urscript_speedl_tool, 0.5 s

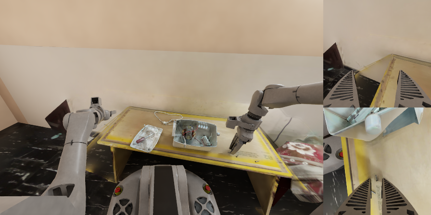R 413 578 533, -12 99 5, 33 0 94, 29. L -365 456 730, -19 46 87, 98 0 21, 119. Base. Camera 607, 1 49 87, 100 -1 0

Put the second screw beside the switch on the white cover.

speedl(in_tool([0.008, 0.000, 0.003, 0.00, 0.02, 0.00]), a=5) # right
rq_move(190) # right
speedl(in_tool([0.000, 0.000, 0.000, 0.00, 0.00, 0.00]), a=5) # left
rq_move(2) # left
set_base([0.000, 0.000, 0.000])
